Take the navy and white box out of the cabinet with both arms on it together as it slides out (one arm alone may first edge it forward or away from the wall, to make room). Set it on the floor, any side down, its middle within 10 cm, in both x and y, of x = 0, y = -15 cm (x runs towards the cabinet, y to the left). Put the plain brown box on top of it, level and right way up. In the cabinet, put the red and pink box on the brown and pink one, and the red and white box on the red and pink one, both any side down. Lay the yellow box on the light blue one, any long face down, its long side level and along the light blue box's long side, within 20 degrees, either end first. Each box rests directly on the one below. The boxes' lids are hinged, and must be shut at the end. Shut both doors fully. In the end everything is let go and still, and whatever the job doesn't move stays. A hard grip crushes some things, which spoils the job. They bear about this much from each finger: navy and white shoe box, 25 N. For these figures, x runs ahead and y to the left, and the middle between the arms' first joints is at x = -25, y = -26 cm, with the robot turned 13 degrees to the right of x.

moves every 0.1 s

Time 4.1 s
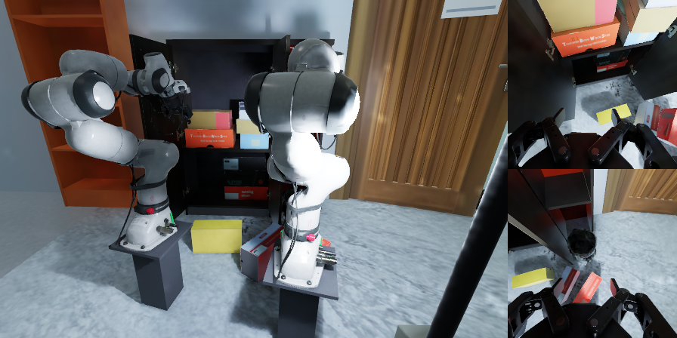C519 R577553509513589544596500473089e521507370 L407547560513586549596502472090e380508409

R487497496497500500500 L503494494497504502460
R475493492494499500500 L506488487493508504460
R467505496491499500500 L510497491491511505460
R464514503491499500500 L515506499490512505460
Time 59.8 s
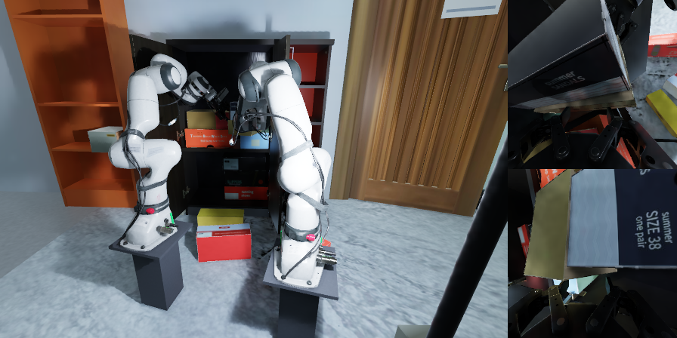C519 R507551627500545589516412544074e513494466 L466550644566574515465548419074e395494516

R512474528495500498500 L509488530502496499500
R510471527496499498500 L507485529503495501500
R506472523498498499500 L506479523504494503500
R501473520499496500500 L506473517504494505500
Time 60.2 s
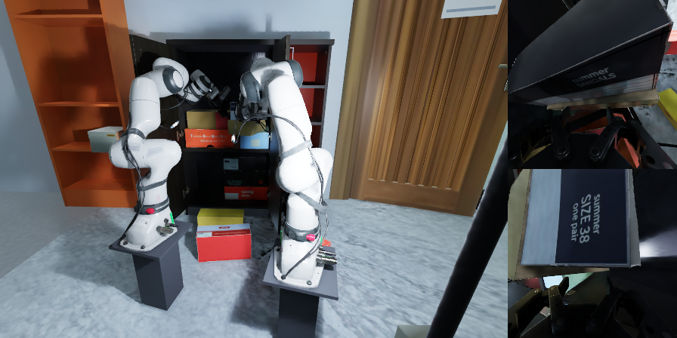C519 R510543634500549587518414548074e515495468 L468546652565574520468550419074e396497521

R498477517501495501500 L505471510504494506500
R496479514502495501500 L505471506504494507500
R498485514502495501500 L506480504503494506500
R499489514502495501500 L507487503502495506500
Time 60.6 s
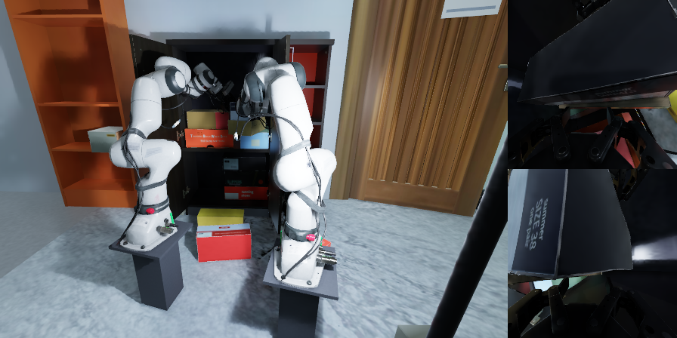C519 R509538639497547588518414547074e518495471 L471539655559576526469551420074e399498521

R499493511501496501500 L505493501501496504500
R500495508 L502496500501497503500
R500496505 L498497500501497502500
R497496503 L498498500
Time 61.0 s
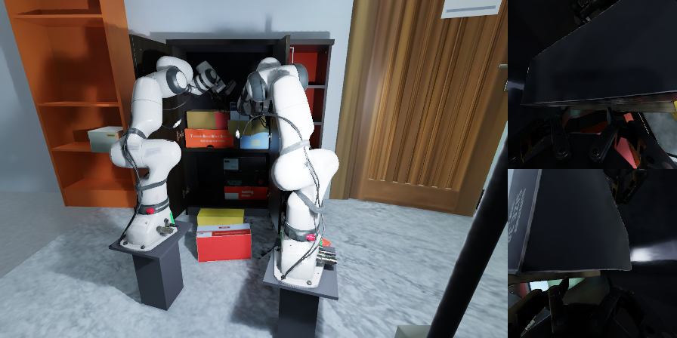C519 R510537640495547588519414547074e520496473 L472538655557577527469551420074e400498521

R495497503 L499498498
R493497504 L502498497
R492498505 L504499496
R490498505 L505499495500499501500
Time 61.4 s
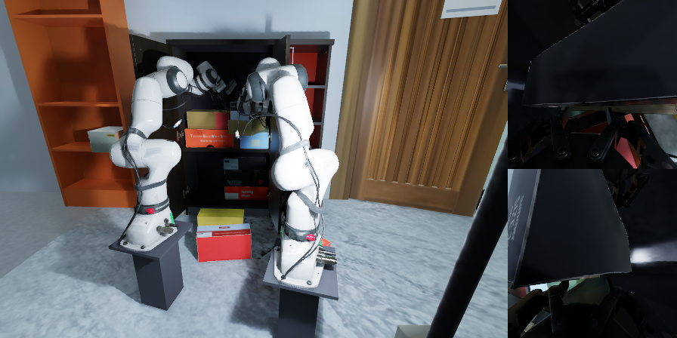C519 R508537641494547588518414547074e520496473 L473538655557577528469552420074e401498521

R489497504 L506499494
R488497504 L507499493499499500500
R490497503 L507499493
R492497503 L507499493
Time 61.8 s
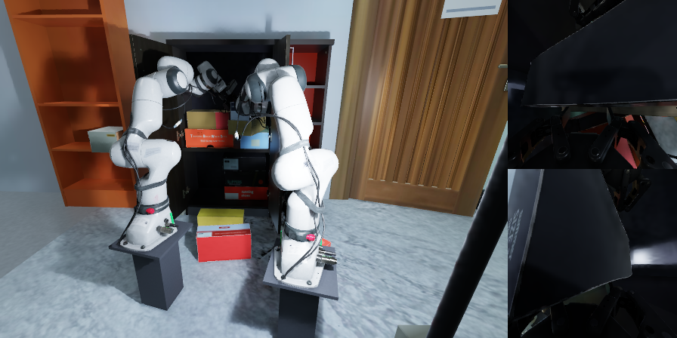C519 R507537641494547588518414547074e519497474 L474538655557577528469552420074e401498521

R492497502 L507499493
R492497502 L507499493
R492497502 L507499493
R492497502 L506499493
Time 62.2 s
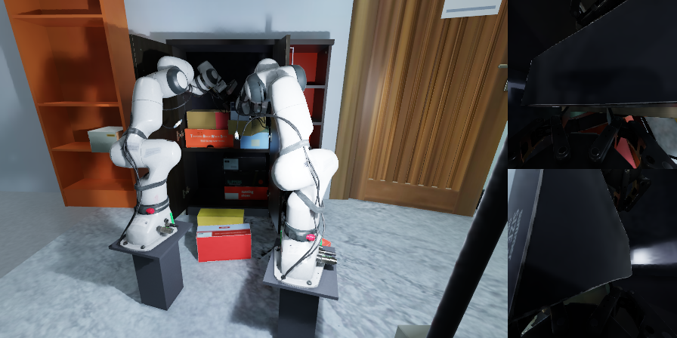C519 R507537642494547588518414547074e519497474 L474538655557577528470551420074e401498521

R492497502 L506499493
R491497502 L505499492
R491497502 L505499492
R491497501 L505499492
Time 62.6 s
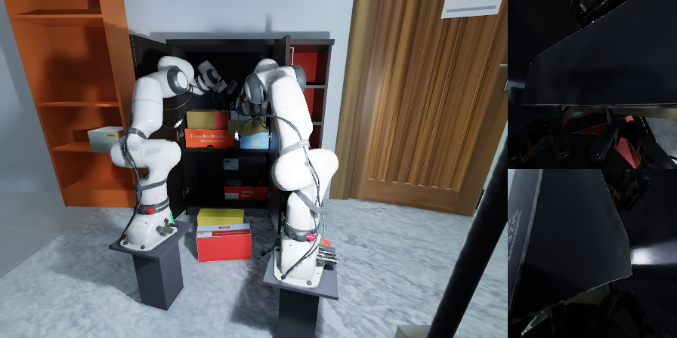C519 R507537642495547588518414547074e519497474 L474538655557577528470551419074e401498521

R491497501 L505499492
R491497501 L505499492
R491497501 L505499492
R491497501 L506499492
R482496501501497501500 L516498487499502498500
R472495501502496501500 L526497482498504497500
R466492502503495502500 L532495480497505496500
R461488502503495502500 L537492478497505495500
R460476499504494502500 L536481474497505495500
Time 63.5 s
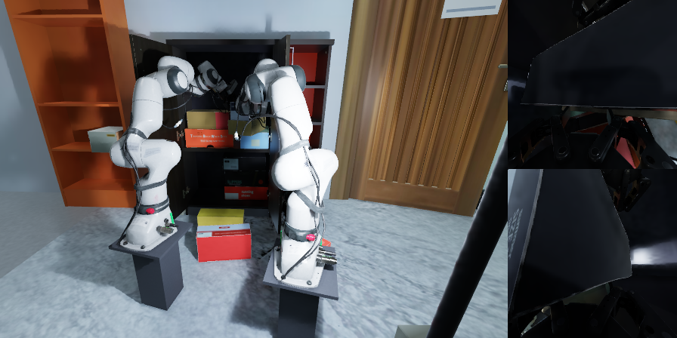C519 R507537642494547588518414547074e519497474 L474538655557577529472551419074e401497521

R459465496504493502500 L535470471498505495500
R456458487502491503500 L531463460496504495500
R453455477500490504500 L528461451494503496500
R449456465498488504500 L524463440492502497500
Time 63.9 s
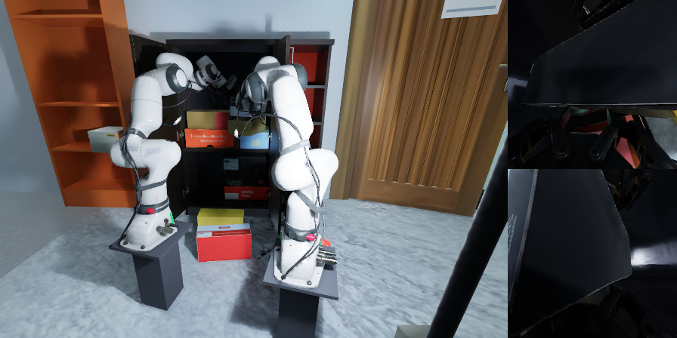C519 R506530641492546588519414547074e520495472 L473529653556577531474552419074e401495517

R445459456497486504500 L521468433491502497500
R448469461498487503500 L524480440491503497500
R451477464498488502500 L528489445492504497500
R450479460498487502500 L527492443491504496500
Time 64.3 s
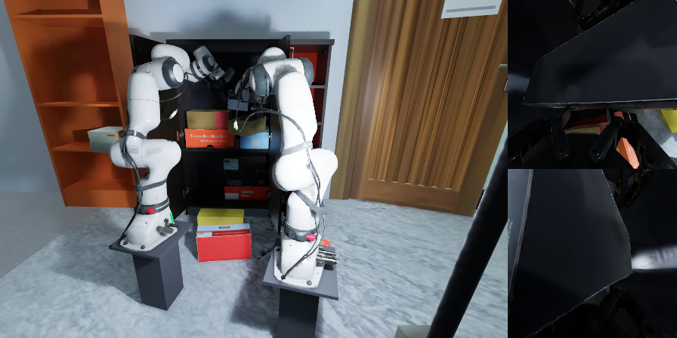C519 R502523635486549586520416551074e524491466 L469521644552579532477549416074e401489508

R448477455497486502500 L525491437490503496500
R447475453497486503500 L523489435490503496500
R445472447497484503500 L521485430489502496500
R449475455499486502500 L526489440491504496500
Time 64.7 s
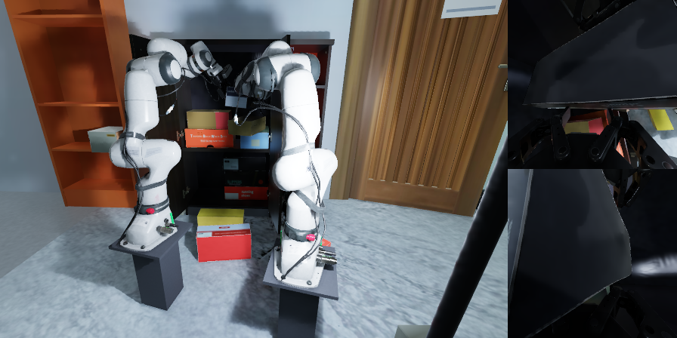C519 R498520627480553582519420556074e527487460 L464517635549581531481544412074e400485500

R449475452499486502500 L526490438491504496500
R450477453499487502500 L527492441491504496500
R447477449498486502500 L524492436490503496500
R445475444497484503500 L522490431490502496500
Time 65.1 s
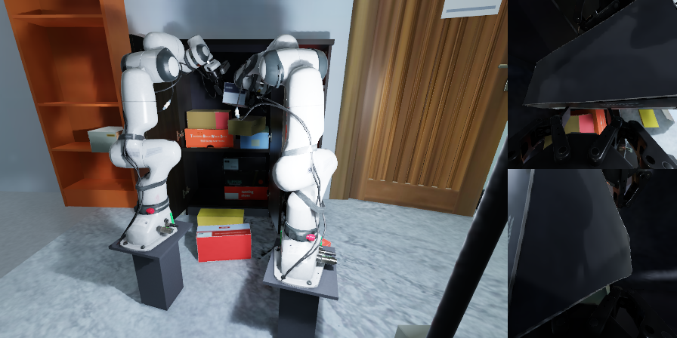C519 R495517620474555579519422560074e531484455 L461514627547583529483541410074e401483493

R449477452499486502500 L526493441491504495500
R451477454500487502500 L528493444492504495500
R450478451499486502500 L527494442491504495500
R448478446498485503500 L524493437490503495500
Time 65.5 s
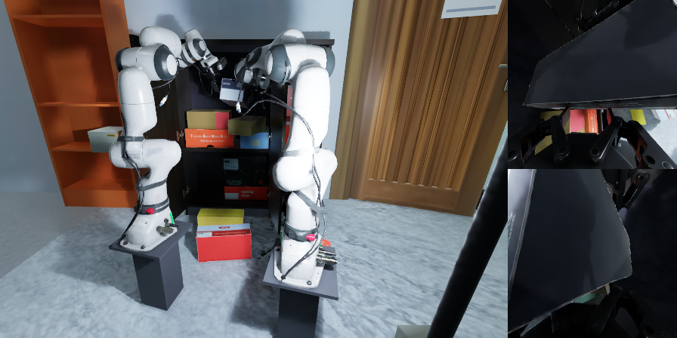C519 R491514611467559574516426566074e536482448 L456511616544586527488536407074e401480483

R448477445498485503500 L524493436490503495500
R447477441498485503500 L523492432490502495500
R452480451500487502500 L528495444492504495500
R452481449499487503500 L527497442491504494500
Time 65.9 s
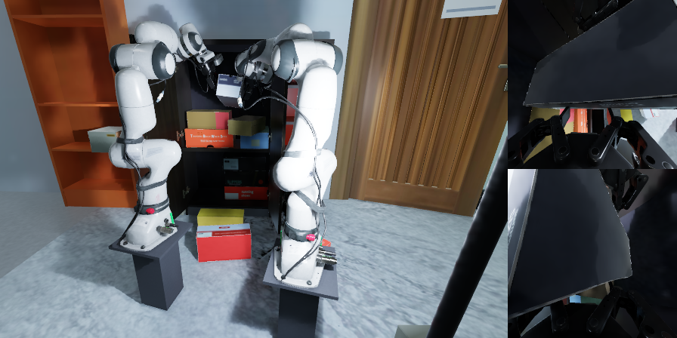C519 R486511601460562568514431571074e540481443 L452508605541588525492531405074e402479474

R453483450499488502500 L529499444491504494500
R451486445497487503500 L526501439489503494500
R449487440496486503500 L524502434488503494500
R450488440496487503500 L525503435488503493500
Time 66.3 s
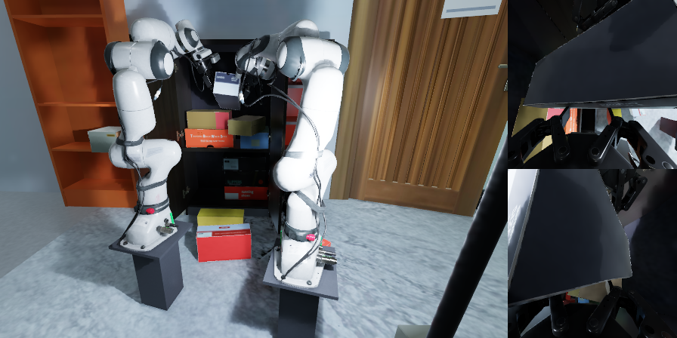C519 R482511592455565561509436576074e543480439 L447508594540590520497523403074e403479466

R451492439495487504500 L526507434488503493500
R452497438494488504500 L526512434487502493500
R454500441494489504500 L528514438487503492500
R456508442493491504500 L529520441487503492500
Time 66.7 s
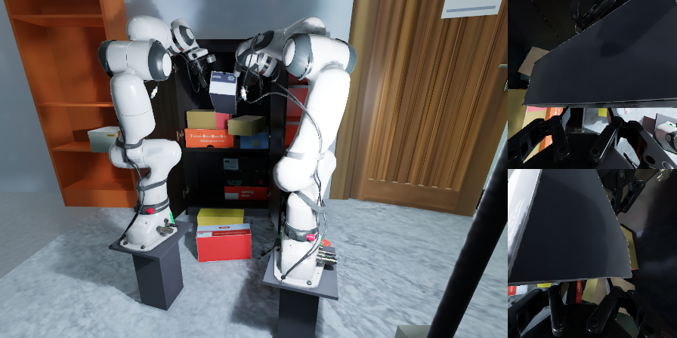C519 R478513581450570551504443582074e546479435 L443511581538591513501513401074e404480458

R457514443492492504500 L530525443486503491500
R459516447492493504500 L532526447487503491500e499505475
R462521451492493503500 L534531451487504490500e498504479
R464526454492494503500 L536534454487504489500
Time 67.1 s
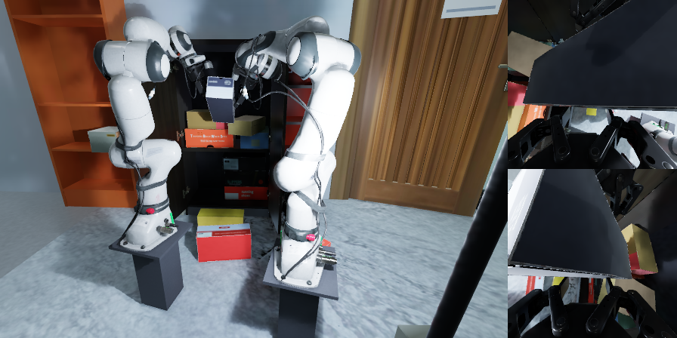C519 R475521572449575541501452588074e548479432 L440521571539592504504502400074e404481452

R466526457493495503500e502500486 L537532458487505489500
R468530461493496503500e501500488 L539535462487505489500
R470532463492497503500 L540536465488505489500
R472530467493498503500 L542533468489505489500
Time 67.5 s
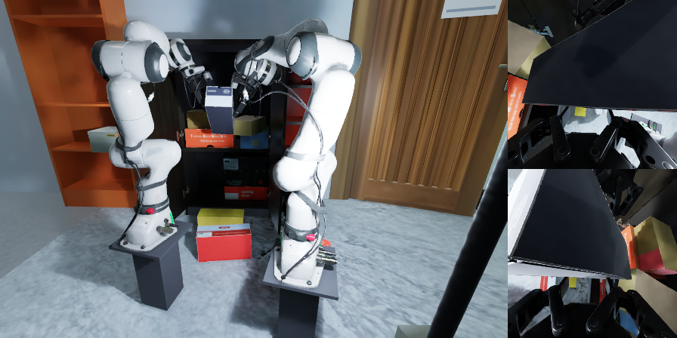C519 R475534565450580533499461592074e548479431 L440534565540591493505490401074e404482451

R473531468493498503500 L542534470489505488500
R474532470493499503500 L542534472490504488500
R474530472493499503500 L542532475490504488500
R474532472492499503500 L542533475490504488500
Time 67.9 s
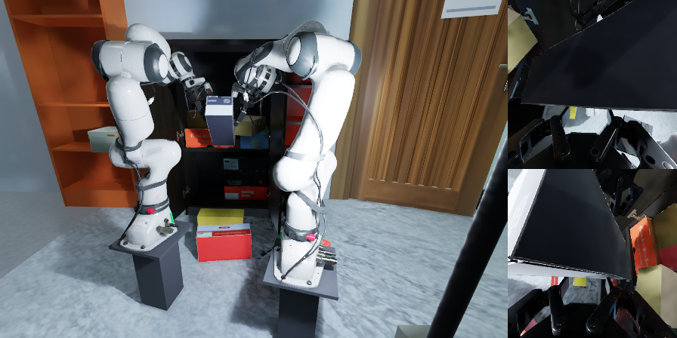C519 R475544561451583526498469595074e548479431 L441545559542590485506481402074e403482451

R475534473492499503500 L542534475490504488500
R475532475492500503500 L542532477490503488500
R476533474492500503500 L542533476490503488500
R476534472491500503500 L542533475489502489500
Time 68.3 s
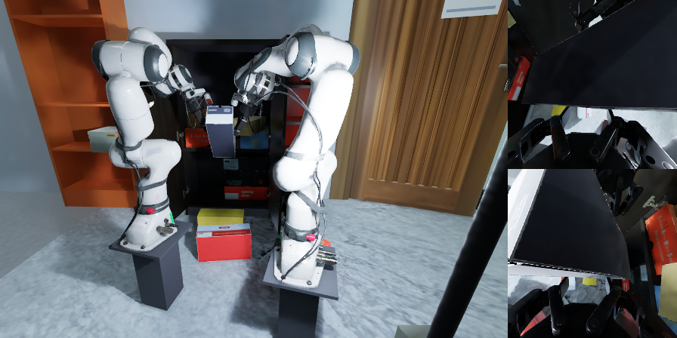C519 R476558554453587517497480598074e547479432 L442559553544586475505470405074e403481452

R477531473491500503500 L542530475489502489500
R477531471491499503500 L542529473489502489500
R478530469491499503500 L542529472488501489500
R477528470491499504500 L541526472489501489500e494497512
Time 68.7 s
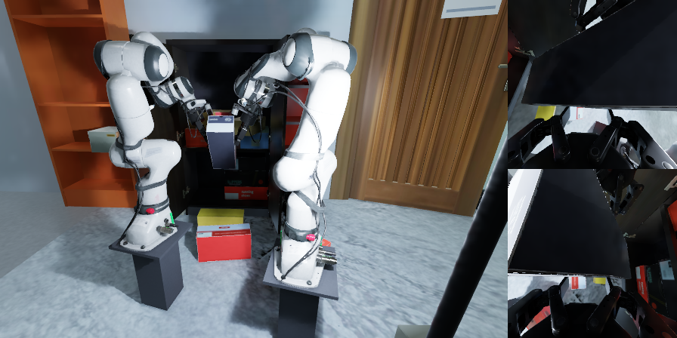C519 R477570547455589507497491600074e546479434 L443571546545583466506460409074e403481454

R478528467491499504500 L541526470489501488500e494498511
R478527465491499504500 L541526468488500488500
R478524465492499504500 L540522468488499488500
R477523463491499505500 L539521466488499488500
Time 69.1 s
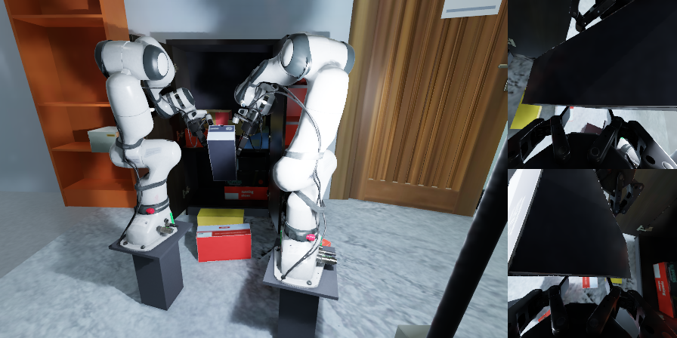C519 R479581539457590496496502600074e545479435 L444582537547578458505450414074e402480457

R478523461491499505500 L538519464488498488500
R478520462492499505500 L538517466489498488500
R478520460491499505500 L538517464488498489500
R478521459491499505500 L537517463488498489500
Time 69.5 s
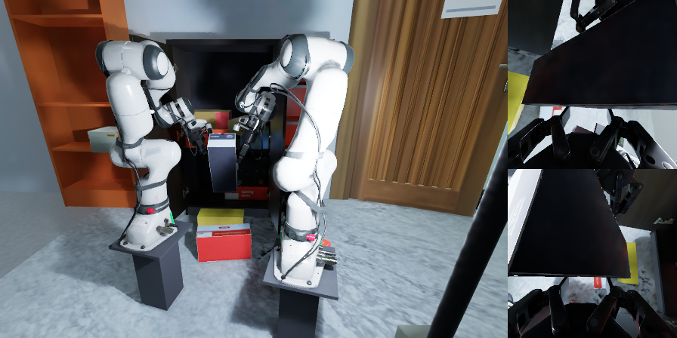C519 R480590529457589486496513599074e544480436 L446591527549572451506441420074e401480458

R478519461492499505500 L537515466489497489500
R479521461492499505500 L536518466489497489500
R479524461492499505500 L536520467489497490500
R478523463492499506500 L535519469489497490500
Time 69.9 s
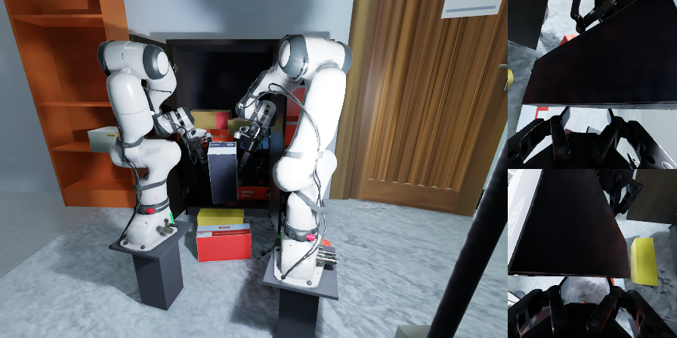C519 R481599519458587477494523597074e543480438 L447599517551566445507433426074e401480461

R478526464492499505500 L534522471489497490500
R477528465492499505500 L533524472490496490500
R477526468493499505500 L532523475490496491500
R476529469493499505500 L532526476491496491500
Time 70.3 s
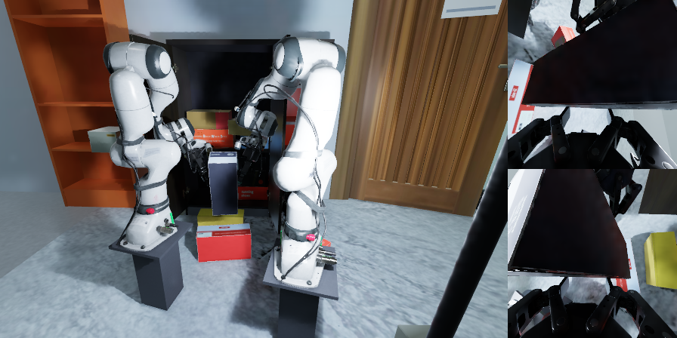C519 R482609511458585468493532595074e540480442 L448610508553560440508427433074e401479469

R476530470494499505500 L531528478491496491500
R476529472494499505500 L531527481492496491500
R475532473495499504500 L531530483492496491500
R475534474495499504500 L530532484492496492500
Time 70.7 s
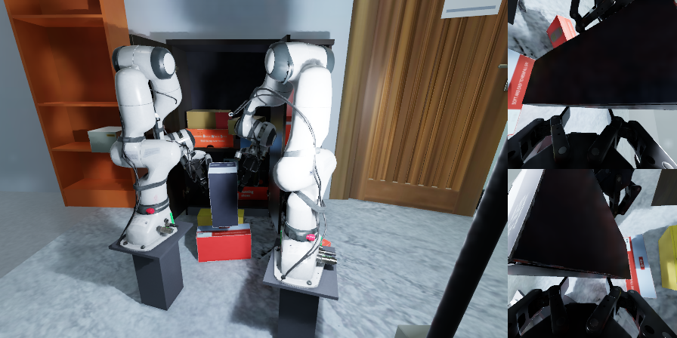C519 R482620505458582461491539592074e533482448 L448621501554556437508422438074e401480481

R474533476496499504500 L530531486492496492500
R474535477496499505500 L530533488492496492500
R473536479496499505500 L530535489493496492500
R473534481497498505500 L530534491493496492500
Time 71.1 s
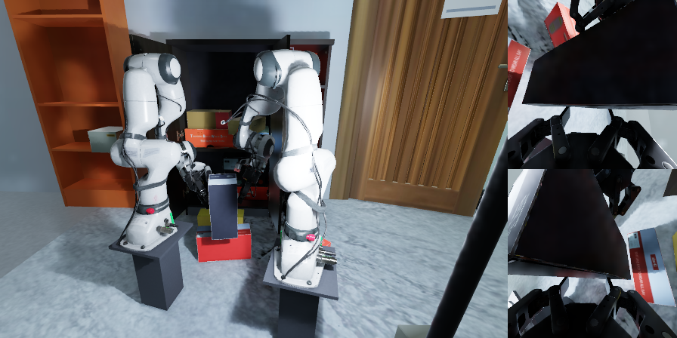C519 R481633500458579456489543590074e525486456 L448633495554553435509419442074e401485498

R472536484497498504500 L530536494494496492500
R471538486497498504500 L530537496494496492500
R471536488497498504500e476522529 L530536498494496492500
R470538488497498505500e477525530 L530537499494495492500
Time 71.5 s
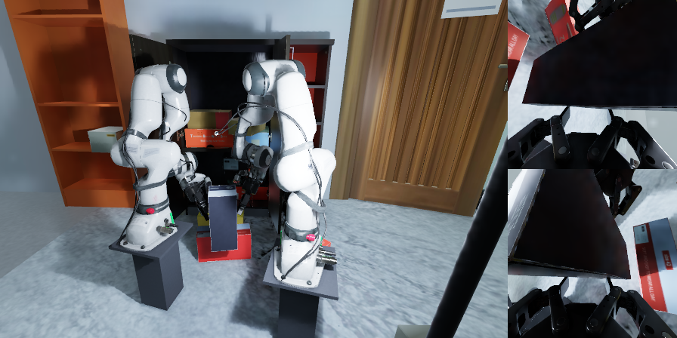C519 R481646496460578453487546588074e516493465 L447646491554552434511418445074e402494516

R470538488497498506500 L531538499494495492500e509552561
R470535489497499506500 L532535500495495491500e510552554
R470536489497498506500 L533536500495495491500
R469537489497498506500 L534538500496495491500
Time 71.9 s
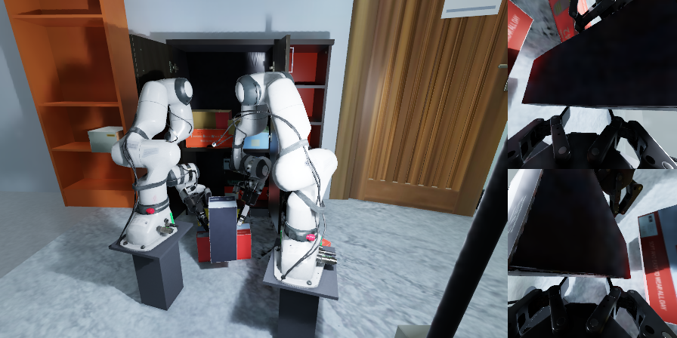C519 R480660494461577450485548586074e509502474 L447659488555550433512416448074e403507530

R469533489497499507500 L534534501496495491500
R468535489497499507500 L534535501496495490500
R468536489497499507500 L535535502496494490500
R468533490497499507500 L536533503497494490500
